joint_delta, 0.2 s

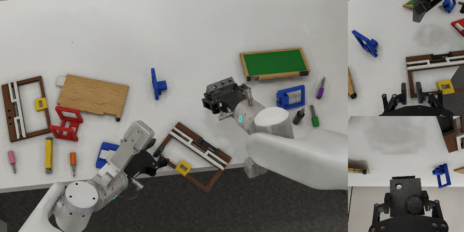R joints 79 21 -112 -69 -66 -12 30, 631 -68 105, 67 18 -72, -26 96 -1, 58. L joints -35 36 61 -70 -43 12 -14, 547 90 42, 58 -59 -56, -72 -70 -1, 18. Camera 193 89 1060, 38 -5 -92, -12 -99 0

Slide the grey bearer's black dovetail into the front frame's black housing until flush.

R500500500500500500500459 L531483492545503399496502
